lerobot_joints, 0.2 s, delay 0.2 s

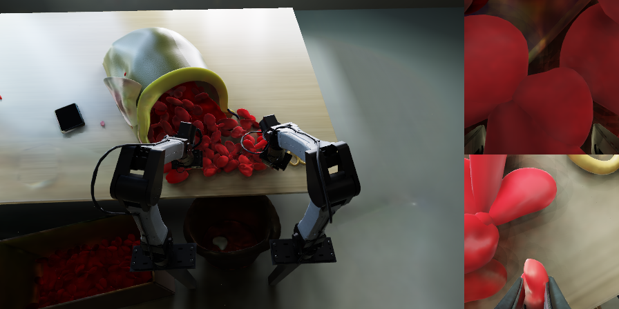R joints 15 96 61 -48 8 50, 306 -170 58, 14 -9 -99, -58 -82 0, 16. L joints -13 101 54 -25 -4 -13, 354 162 21, 33 0 -94, 1 -100 0, 71. Camera -189 17 898, 55 -3 -83, -4 -100 0
{"right_j1.pos": 15.4, "right_j2.pos": 96.3, "right_j3.pos": 61.3, "right_j4.pos": -48.5, "right_j5.pos": 7.5, "right_j6.pos": 50.2, "right_grip.pos": 16, "left_j1.pos": -13.2, "left_j2.pos": 100.7, "left_j3.pos": 54.3, "left_j4.pos": -24.5, "left_j5.pos": -4.5, "left_j6.pos": -12.9, "left_grip.pos": 72}

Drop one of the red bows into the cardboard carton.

{"right_j1.pos": 15.4, "right_j2.pos": 96.3, "right_j3.pos": 61.3, "right_j4.pos": -48.5, "right_j5.pos": 7.6, "right_j6.pos": 50.2, "right_grip.pos": 10, "left_j1.pos": -13.3, "left_j2.pos": 101.1, "left_j3.pos": 53.3, "left_j4.pos": -23.5, "left_j5.pos": -4.4, "left_j6.pos": -12.4, "left_grip.pos": 62}
